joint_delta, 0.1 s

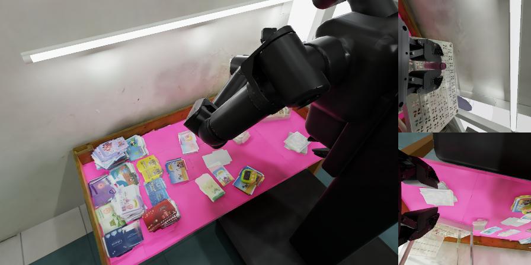R joints 25 -57 75 -121 46 59 -27, 97 -204 75, 72 20 -67, 64 17 75, 44. L joints -33 23 -57 -124 62 42 54, 449 -106 346, 78 -45 -44, -50 -87 0, 17. Camera -261 588 919, 59 -34 -73, -50 -86 0

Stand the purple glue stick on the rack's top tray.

R500500500500500500500501 L503497493507489492495489
